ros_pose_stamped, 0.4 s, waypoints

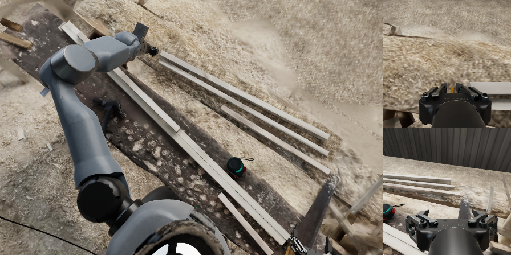R 311 -328 185, 80 23 -55, 29 -96 2, 103. L 551 613 12, 49 8 -87, 17 -99 1, 22. Camera 123 46 1211, 20 16 -97, 63 -77 0
right_pose: {position: {x: 0.3110, y: -0.3277, z: 0.1846}, orientation: {x: -0.870, y: -0.133, z: -0.471, w: 0.058}}
right_gripper: {position: 0.1032}
left_pose: {position: {x: 0.5508, y: 0.6128, z: 0.0115}, orientation: {x: -0.963, y: -0.082, z: -0.255, w: 0.019}}
left_gripper: {position: 0.0218}

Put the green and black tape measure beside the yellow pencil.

left_pose: {position: {x: 0.5403, y: 0.5783, z: 0.0915}, orientation: {x: -0.963, y: -0.083, z: -0.255, w: 0.020}}
left_gripper: {position: 0.0258}
